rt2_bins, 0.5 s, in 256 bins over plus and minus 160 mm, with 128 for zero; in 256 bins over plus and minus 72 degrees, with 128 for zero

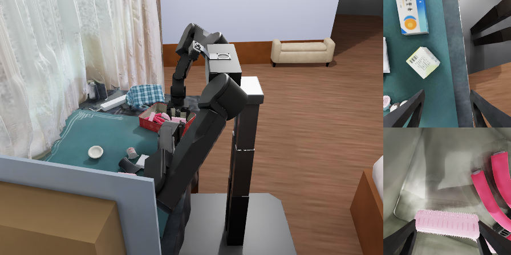R 284 -315 37, 1 0 -100, 100 -2 1, 73. L 283 90 117, -8 -25 -96, -95 31 -1, 61. Base. Camera 233 1224 1035, -1 -83 -56, -100 1 0

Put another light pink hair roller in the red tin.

0 128 128 127 128 128 128 29 128 128 128 128 128 128 98 128 128 128
